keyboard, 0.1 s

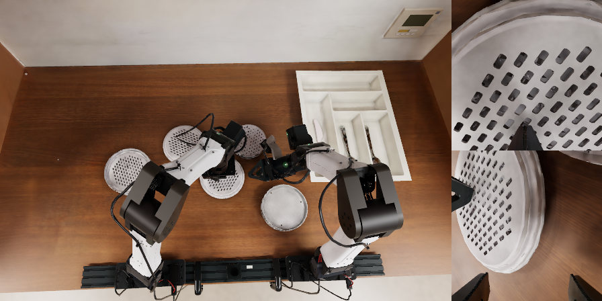R 115 882 257, -74 67 -6, 64 72 27, 47. L -8 895 260, 0 100 -3, 100 0 5, 0. Camera 931, 2 93 36, 100 -2 0

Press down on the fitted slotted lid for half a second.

R> x1 L> f3 w1
